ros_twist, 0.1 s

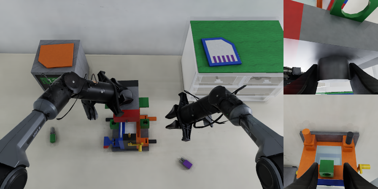R 326 -93 130, 4 58 -81, -100 1 -4, 31. L 380 60 219, 30 -64 -71, 90 43 0, 39. Camera 4 4 865, 51 0 -86, 1 -100 0

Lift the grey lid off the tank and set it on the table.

right_twist: {linear: {x: -0.096, y: -0.050, z: 0.067}, angular: {x: 0.02, y: -0.07, z: -0.11}}
right_gripper: {position: 0.030}
left_twist: {linear: {x: 0.154, y: 0.017, z: -0.013}, angular: {x: -0.01, y: -0.04, z: -0.02}}
left_gripper: {position: 0.000}
